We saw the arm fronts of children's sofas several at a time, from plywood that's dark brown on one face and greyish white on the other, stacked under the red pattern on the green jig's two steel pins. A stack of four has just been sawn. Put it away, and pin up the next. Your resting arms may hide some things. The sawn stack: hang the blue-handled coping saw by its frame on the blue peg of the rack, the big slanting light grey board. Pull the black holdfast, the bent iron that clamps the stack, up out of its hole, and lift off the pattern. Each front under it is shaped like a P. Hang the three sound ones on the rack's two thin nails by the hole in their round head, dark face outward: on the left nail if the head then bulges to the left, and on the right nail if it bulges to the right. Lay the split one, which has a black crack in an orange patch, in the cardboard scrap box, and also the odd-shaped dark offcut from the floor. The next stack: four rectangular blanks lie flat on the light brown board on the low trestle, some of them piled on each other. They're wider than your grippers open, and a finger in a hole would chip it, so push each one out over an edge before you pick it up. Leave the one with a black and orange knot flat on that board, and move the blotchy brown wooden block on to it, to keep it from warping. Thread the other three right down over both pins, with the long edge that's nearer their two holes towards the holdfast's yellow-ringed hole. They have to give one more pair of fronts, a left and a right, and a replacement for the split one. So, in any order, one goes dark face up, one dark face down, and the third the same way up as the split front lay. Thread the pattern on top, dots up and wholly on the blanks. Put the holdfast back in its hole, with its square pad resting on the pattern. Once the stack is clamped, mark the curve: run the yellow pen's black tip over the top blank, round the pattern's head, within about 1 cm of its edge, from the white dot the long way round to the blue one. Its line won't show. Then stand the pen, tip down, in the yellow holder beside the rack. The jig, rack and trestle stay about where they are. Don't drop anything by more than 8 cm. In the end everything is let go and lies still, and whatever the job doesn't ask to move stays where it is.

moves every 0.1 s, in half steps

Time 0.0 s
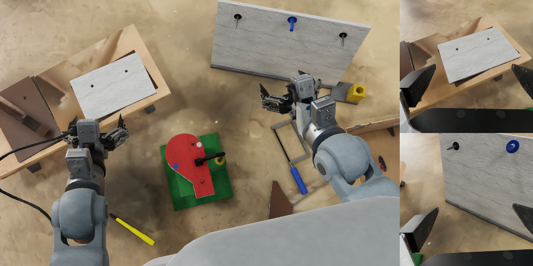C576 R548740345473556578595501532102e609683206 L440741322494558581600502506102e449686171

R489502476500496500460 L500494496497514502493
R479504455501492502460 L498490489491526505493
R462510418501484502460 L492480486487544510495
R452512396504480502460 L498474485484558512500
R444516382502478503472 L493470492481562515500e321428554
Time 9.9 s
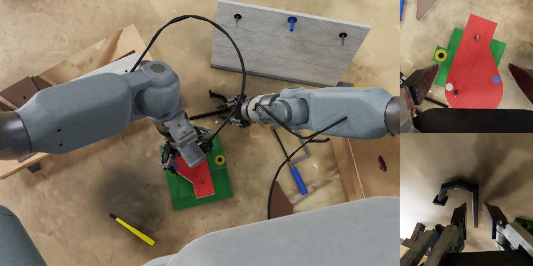C576 R513795338444580520517535408024e608664297 L497754291523591467418500443095e410643277

L497546495
R510476497 L497534499
R517454490 L497530499
R534444467488522495540e538434522 L497518502
R541446439478540490540e544436512 L497508502
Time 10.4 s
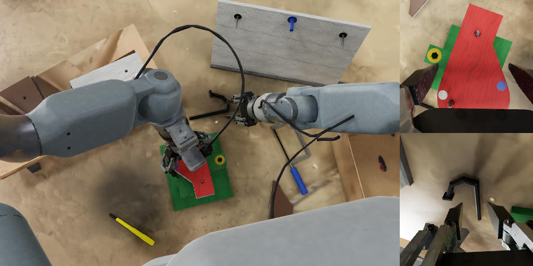C576 R517788337447582523511533406035e612657299 L497761290523591466418500443095e412647277

R543472411470548485540 L497502502498500501460
R544492403465556483530 L497502502498500501460
R541502398462558482518 L497502502500500500460
R546504400462560482508 L498502501501500502460
R547506401464560481500 L498502501501500502460
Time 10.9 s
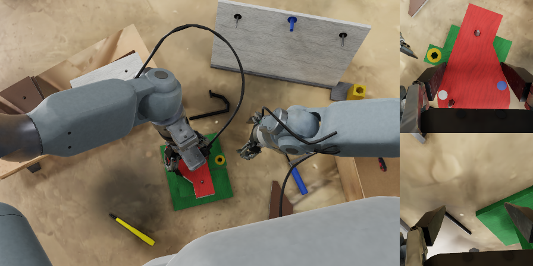C576 R529785317471594517464506407083e621657292 L497761290523591466418500443077e412647278

R550508402464558481500 L498502501500500500460
R549508400464558481500e503510489 L498490501
R553508403465558479500e499502498 L498478501
R554506405464556477500 L499464503
R553506403462558478500 L499458503
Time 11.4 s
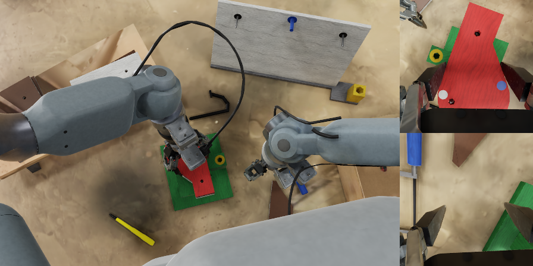C576 R540786294490599495420489441083e623661285 L497758290523591466418499443076e411645278

R556508401464560477500 L500458500
R563510404464558477500e510494494 L500460500e486490492
R562508400461558476500e513490495 L504474500e492498493
R567506404462558474500 L504488500
R557506419469546478500 L502496496
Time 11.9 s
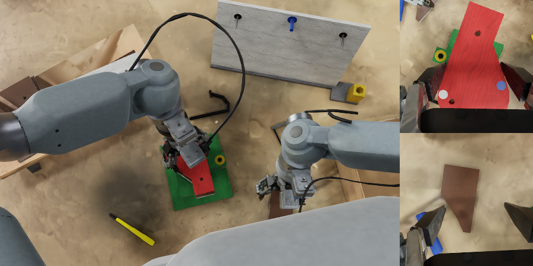C576 R552787271495594465400494500083e627662280 L497751291523591466418499443076e409643277

R547506434475532484500
R530502455484516488500
R521500472492504491500
R512498477494498494500
R509498476494498497500
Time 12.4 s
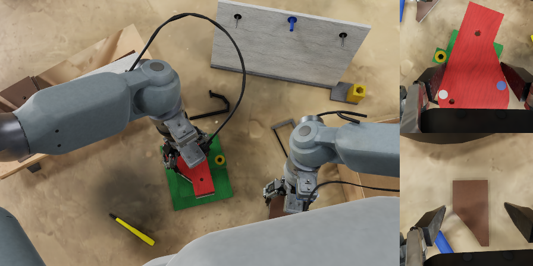C576 R556787267494592461401499512083e628662278 L497751291523591466418499443076e409643277

R511498475493498495500
R512498477493498495500
R507498489
R504498495
R501498495
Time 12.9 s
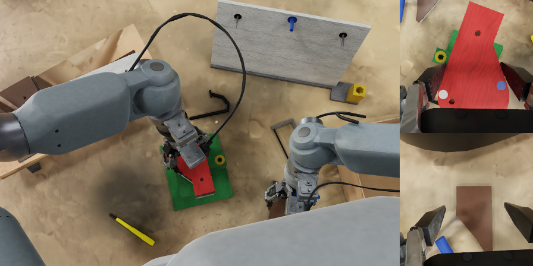C576 R557787264496591458401500511083e628661279 L497750291523591466418499443076e409643277

hold
hold
hold
R498516497500504500500 L479484500501494502490
R496532493500510500500 L460468498501488502490
R501540490500508500500 L421470495503476501490
